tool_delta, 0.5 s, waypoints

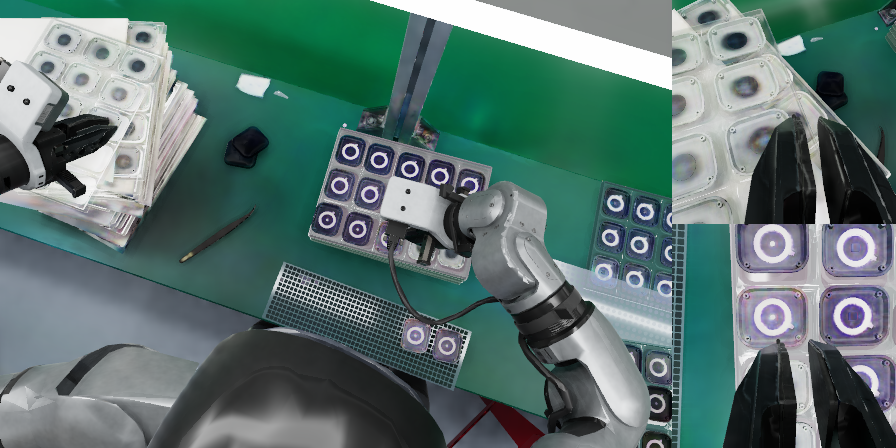R 95 643 136, -41 90 11, 28 1 96, 11. L -251 518 223, 49 64 60, 78 -1 -63, 8. Camera 720, 0 98 22, 100 0 0

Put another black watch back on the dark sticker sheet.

R507509500499501499499 L496477488510490492499
